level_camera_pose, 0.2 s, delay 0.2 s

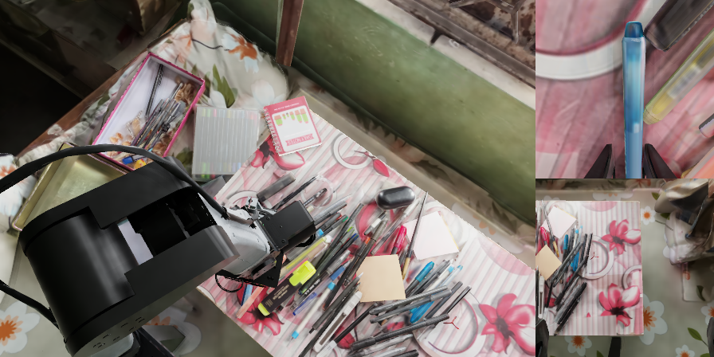R 346 356 -131, 28 89 36, 78 0 -62, 98. L -30 761 96, -2 100 -1, 98 2 -21, 20. Camera 774, 0 94 34, 100 0 0
R587589217528589536578500438098 L493690274498600499598502479020

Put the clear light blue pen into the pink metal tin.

L494690275499600499598501479014
